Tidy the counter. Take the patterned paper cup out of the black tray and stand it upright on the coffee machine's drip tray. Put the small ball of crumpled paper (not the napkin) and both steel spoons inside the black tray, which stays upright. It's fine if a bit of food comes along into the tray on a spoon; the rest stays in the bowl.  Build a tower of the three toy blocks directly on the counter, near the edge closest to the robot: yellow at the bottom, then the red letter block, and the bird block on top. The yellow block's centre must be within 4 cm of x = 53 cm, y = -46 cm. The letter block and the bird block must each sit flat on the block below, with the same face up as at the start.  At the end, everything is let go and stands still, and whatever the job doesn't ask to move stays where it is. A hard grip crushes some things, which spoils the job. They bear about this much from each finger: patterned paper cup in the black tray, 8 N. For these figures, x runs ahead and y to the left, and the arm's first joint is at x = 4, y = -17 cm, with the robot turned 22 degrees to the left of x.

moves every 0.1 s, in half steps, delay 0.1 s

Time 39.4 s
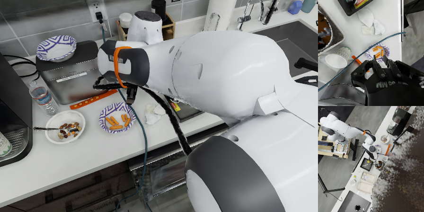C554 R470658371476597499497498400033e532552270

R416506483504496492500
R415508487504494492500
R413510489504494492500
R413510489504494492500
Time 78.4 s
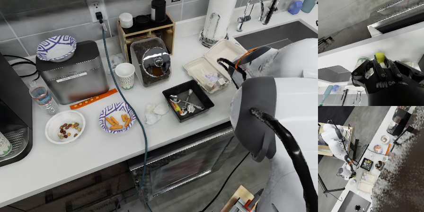C554 R598683395499591542400501495030e552560286

R403472427497466503490
R398480426495464504490
R422484440495474504490
R429490445495476504490
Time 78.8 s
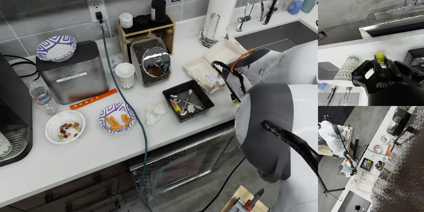C554 R587681388494591541402502481030e551555279

R437494448497478503490
R446496454497480503490
R451504460498484504490
R459508466498488504490
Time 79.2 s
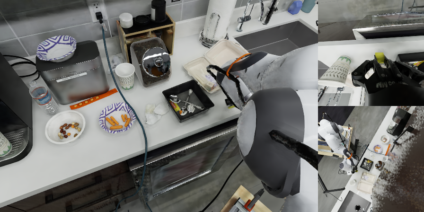C554 R580682384490591539404502472030e550553276

R463510471498490504490
R472512476500492503490
R480512482
R486512486
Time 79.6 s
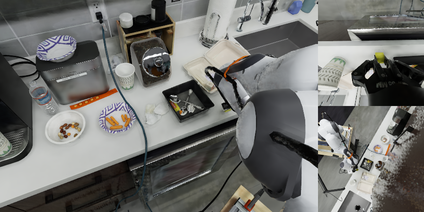C554 R576685381487591538406501467030e550553276

R493514488
R495516491
R498518491
R499514493
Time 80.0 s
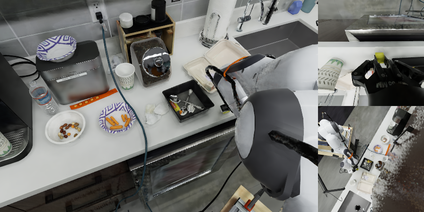C554 R574686381486591539406500466029e549553276

R501508494
R500504497
hold
hold
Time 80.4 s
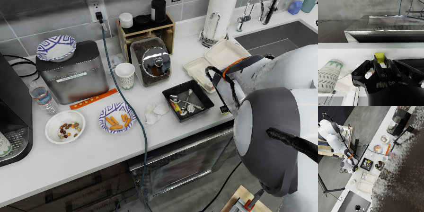C554 R574688380486591538406500466029e549554277

hold
R499500498500500500523
R499498498500500500523
R500498497500500500523
R500498497498500501515
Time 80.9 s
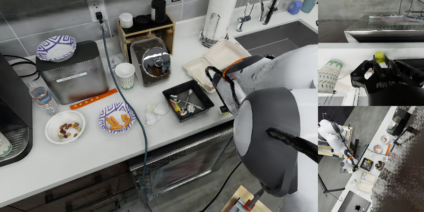C554 R574688380486591538406500466041e549554277

R500494497498500501506
R499490498
R499470498
R499452498
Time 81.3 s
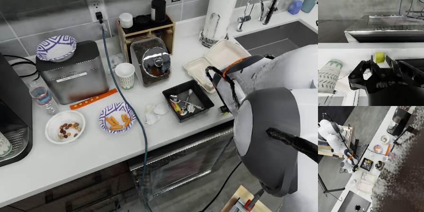C554 R574688380487591538406500466052e549553277

R497430505496508501500
R490416510493514504500
R478418521488522505500
R473426530485530507500
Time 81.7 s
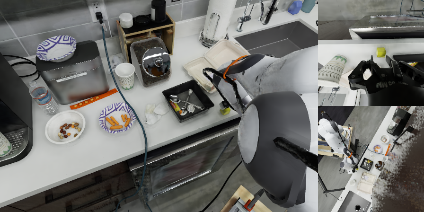C554 R576680383489592538405502469052e549552273

R469446541479540507500
R471464550475548508500
R475476557471552506500
R482486564470554504500
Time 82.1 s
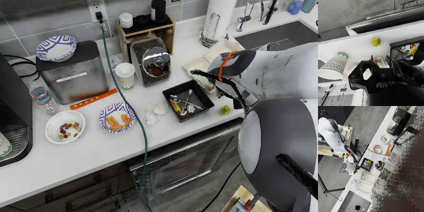C554 R570671389492594533401496487052e548551272

R488494570469556500500
R492496572467556498500
R493498573467556498500
R494496575469556497500
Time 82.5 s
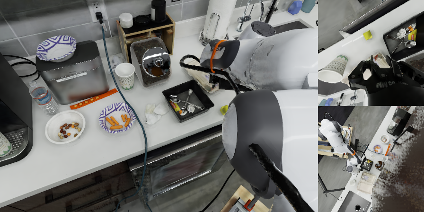C554 R565668398494597523401491513052e545554278

R505498556475542495500
R506498552475538492500
R507498543477536491500
R507496541478536492500
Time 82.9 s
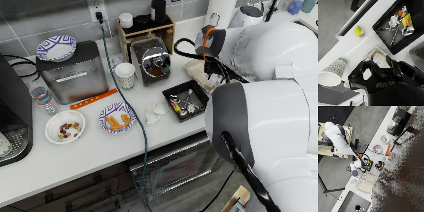C554 R563667407495599514406491533052e543560287

R510496531482528491500
R510496525482524491500
R511498520482522491500
R510496518485522491500
